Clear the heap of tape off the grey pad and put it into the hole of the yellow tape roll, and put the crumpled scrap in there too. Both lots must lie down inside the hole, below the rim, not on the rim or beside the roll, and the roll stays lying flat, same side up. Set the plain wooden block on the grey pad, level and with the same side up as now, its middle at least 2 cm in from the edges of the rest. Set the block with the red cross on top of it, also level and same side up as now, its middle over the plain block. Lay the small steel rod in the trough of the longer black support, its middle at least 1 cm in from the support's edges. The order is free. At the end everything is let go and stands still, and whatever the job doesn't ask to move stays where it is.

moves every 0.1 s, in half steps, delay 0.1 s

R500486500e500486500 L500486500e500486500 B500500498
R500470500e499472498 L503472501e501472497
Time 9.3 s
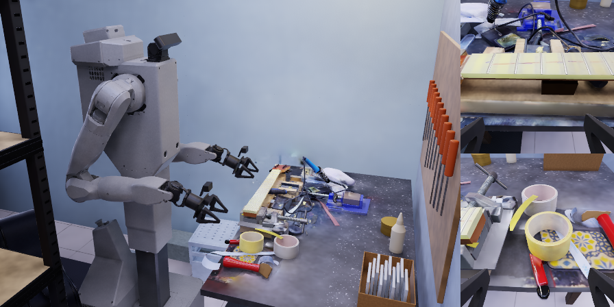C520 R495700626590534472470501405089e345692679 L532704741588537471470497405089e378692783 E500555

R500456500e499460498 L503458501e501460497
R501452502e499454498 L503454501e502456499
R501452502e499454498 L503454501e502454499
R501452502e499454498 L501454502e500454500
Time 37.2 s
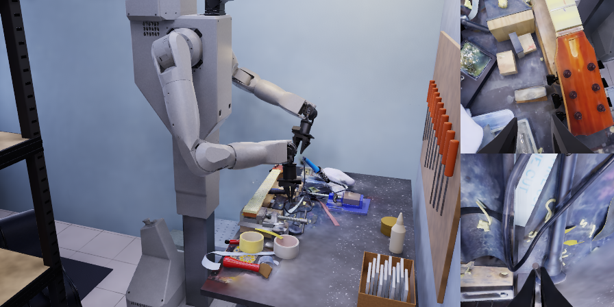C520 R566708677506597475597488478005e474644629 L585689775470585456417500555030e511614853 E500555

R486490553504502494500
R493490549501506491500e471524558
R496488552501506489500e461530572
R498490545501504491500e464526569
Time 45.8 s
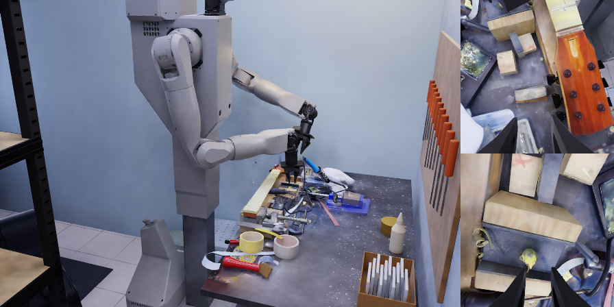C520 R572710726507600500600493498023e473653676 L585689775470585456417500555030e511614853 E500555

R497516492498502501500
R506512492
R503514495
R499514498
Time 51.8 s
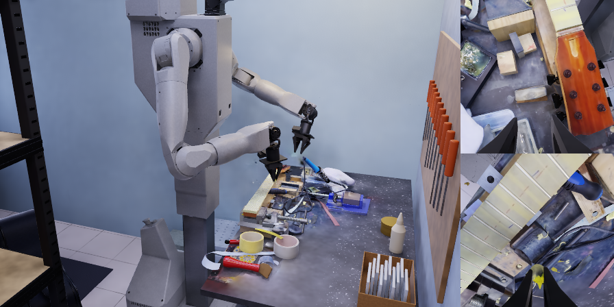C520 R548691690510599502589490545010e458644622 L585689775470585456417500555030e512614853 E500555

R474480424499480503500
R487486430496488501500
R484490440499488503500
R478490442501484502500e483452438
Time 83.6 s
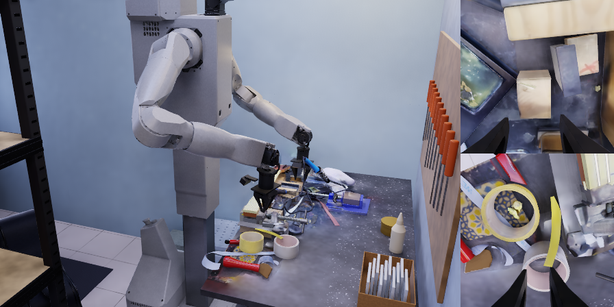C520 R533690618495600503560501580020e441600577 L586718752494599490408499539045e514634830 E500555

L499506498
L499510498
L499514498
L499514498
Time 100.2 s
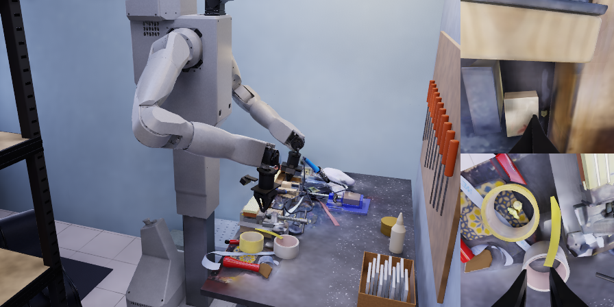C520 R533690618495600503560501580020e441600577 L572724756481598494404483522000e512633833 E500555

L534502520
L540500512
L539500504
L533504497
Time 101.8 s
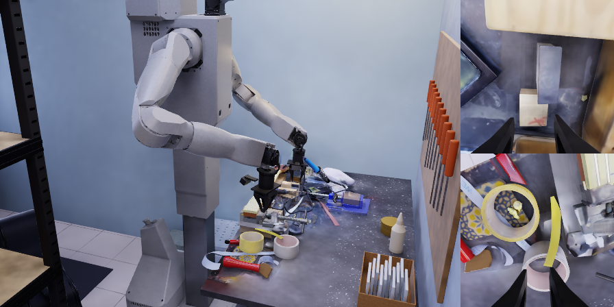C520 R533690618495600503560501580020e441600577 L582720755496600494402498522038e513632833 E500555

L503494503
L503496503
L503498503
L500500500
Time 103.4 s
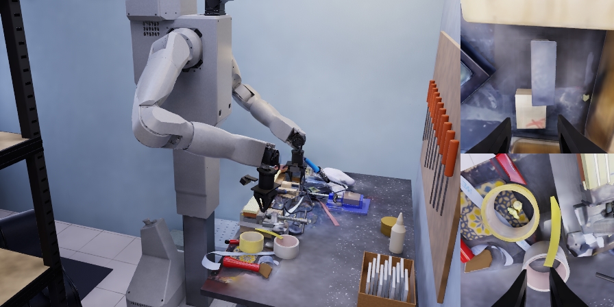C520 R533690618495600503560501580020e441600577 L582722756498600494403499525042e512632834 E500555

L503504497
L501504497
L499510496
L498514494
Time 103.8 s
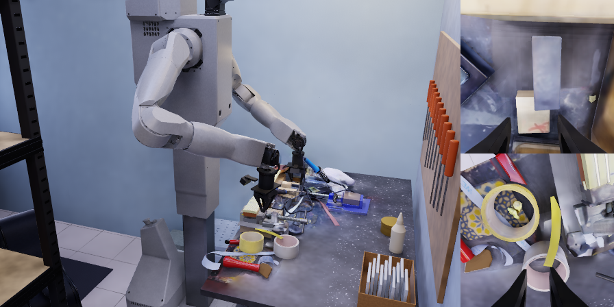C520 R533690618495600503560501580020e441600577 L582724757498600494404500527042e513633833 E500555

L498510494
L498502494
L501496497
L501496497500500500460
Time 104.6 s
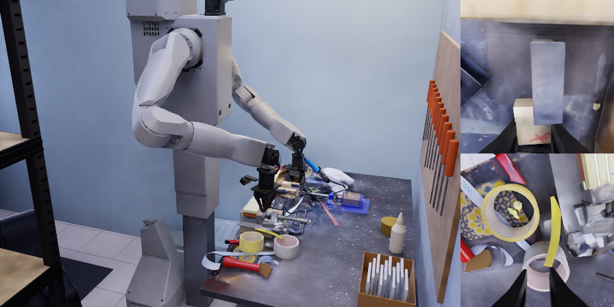C520 R533690618495600503560501580020e441600577 L582727756498600494404500527028e513633832 E500555

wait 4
L499480503
L497462505
L487426500497502497490
L482402502496502495490
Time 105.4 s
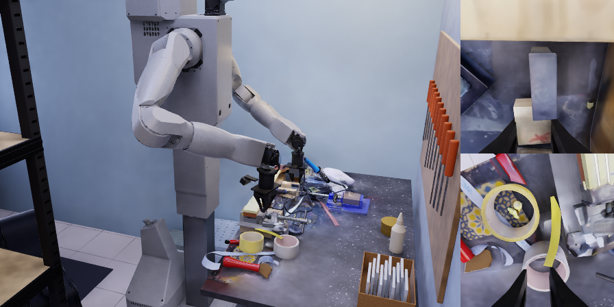C520 R533690618495600503560501580020e441600577 L582722755499600493404501529028e513632833 E500555

L462404475498502494490
L447420448499502496490
L448448429
L454472427
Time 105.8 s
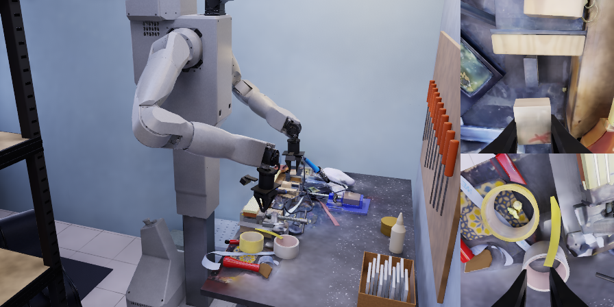C520 R533690618495600503560501580020e441600577 L575705749502600492404505529028e512628839 E500555

L466482431
L486482452e489526468
L491490455e489530461
L490502457501498502490
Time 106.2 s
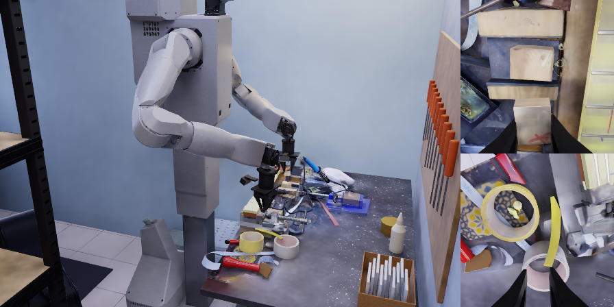C520 R533690618495600503560501580020e441600577 L570702738503600492405505529028e512632833 E500555

L475510458503500508490
L487504460
L504496473500500500490e488522466
L506502485e481522468
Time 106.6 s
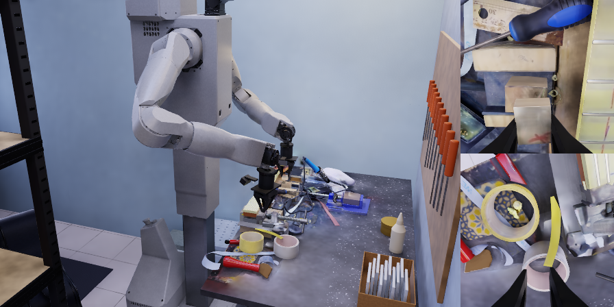C520 R533690618495600503560501580020e441600577 L566704730500600493405502530028e512637827 E500555

L498512488501500504490
L484522491503500508490
L496512495
L505506496e480512484
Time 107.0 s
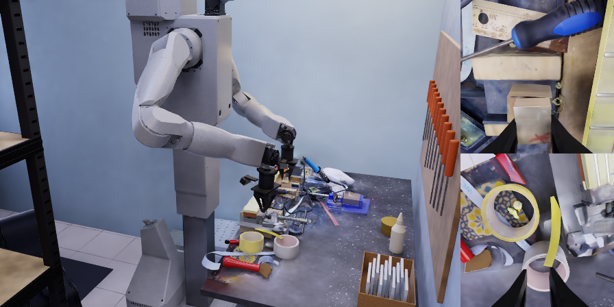C520 R533690618495600503560501580020e441600577 L566707729498600495404500530028e509640823 E500555

L506508498e475514483
L497512497
L482512498
L492504503
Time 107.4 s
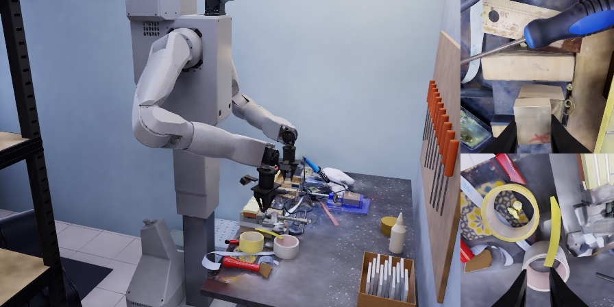C520 R533690618495600503560501580020e441600577 L567708728499600495404501529028e507642820 E500555

L499498503498500501517
L499498503498500501517
L503496501500500500516
hold
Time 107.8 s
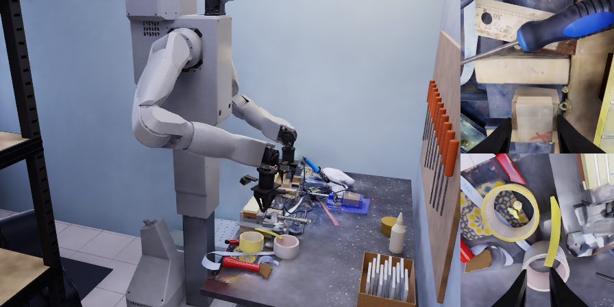C520 R533690618495600503560501580020e441600577 L567709728499600494404501529042e507642820 E500555

hold
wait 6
L498480501
L498462501
L505436515498500501500
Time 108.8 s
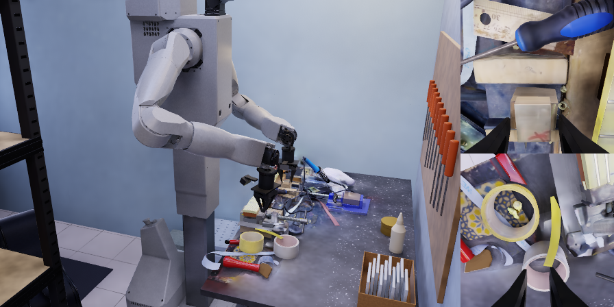C520 R533690618495600503560501580020e441600577 L566708728498600494405500530043e507642821 E500555

L515418531496500499500
L519434555494500500500e492470551
L519458569492500501500e479470556
L503480571493500504500
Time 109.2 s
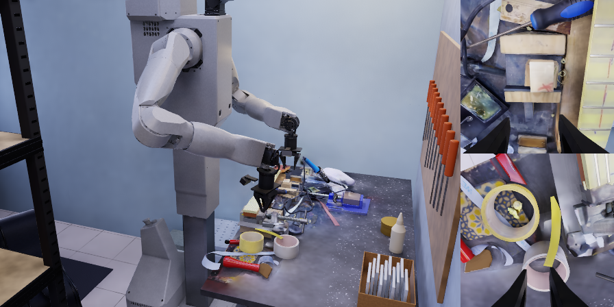C520 R533690618495600503560501580020e441600577 L571693734499599489404502529043e508638828 E500555

L495488565494502506500
L502482556494502502500
L510482547496500501500
L504484537496500501500
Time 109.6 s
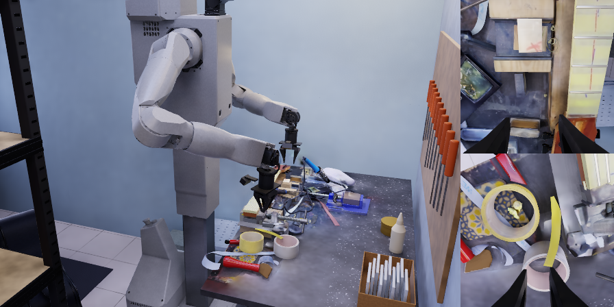C520 R533690618495600503560501580020e441600577 L571691746495599485404500529043e504633837 E500555

L503488527
L500492519
L499494515498502501500
L503490514
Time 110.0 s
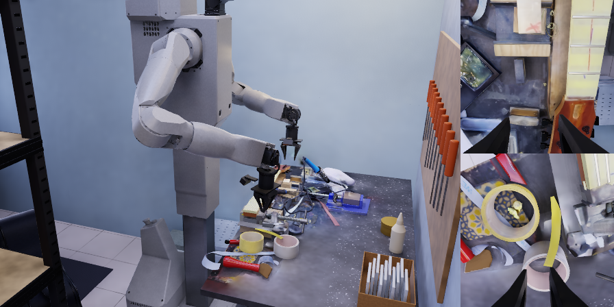C520 R533690618495600503560501580020e441600577 L572690751495598484404500529044e503630841 E500555

L506490517498500501500e502480518
L503490516e504480518
L503490516497500499500
L504492513
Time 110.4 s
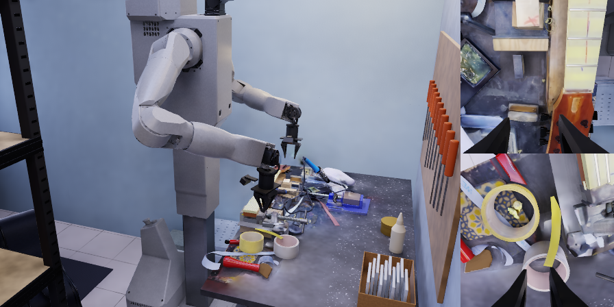C520 R533690618495600503560501580020e441600577 L573688754494598482404500529044e503628843 E500555

L500494506
L499496503
L500496500
L500496500
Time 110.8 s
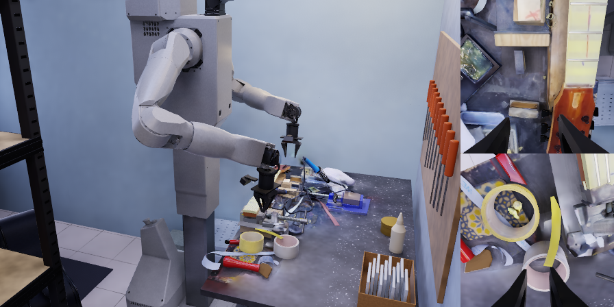C520 R533690618495600503560501580020e441600577 L573688755494598481404500529044e502627844 E500555

L500496500
L500496500
L500496500
L500496500
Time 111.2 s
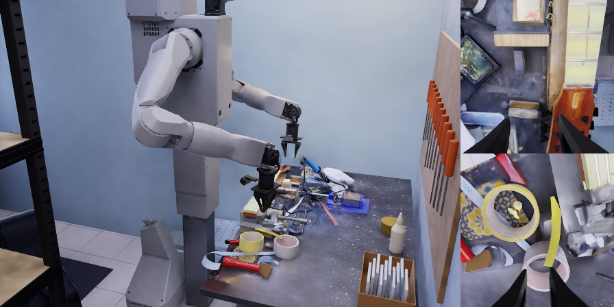C520 R533690618495600503560501580020e441600577 L573688755494598481404500529044e502627844 E500555

L500496500
L500496500
hold
L500496500
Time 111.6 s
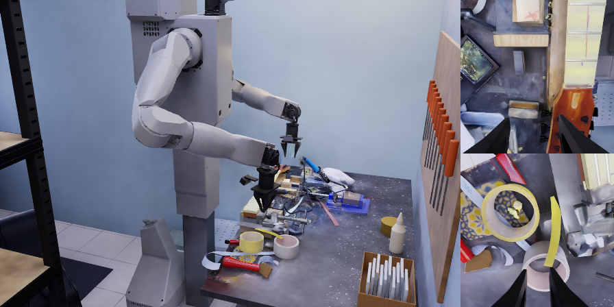C520 R533690618495600503560501580020e441600577 L573688755494598481404500530044e502627844 E500555

hold
hold
hold
hold
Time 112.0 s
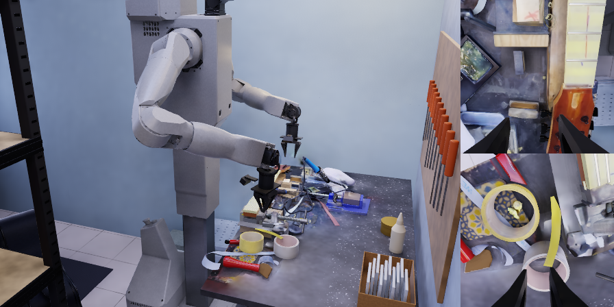C520 R533690618495600503560501580020e441600577 L573688755494598481404500530044e502627844 E500555

hold
hold
hold
hold
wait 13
done
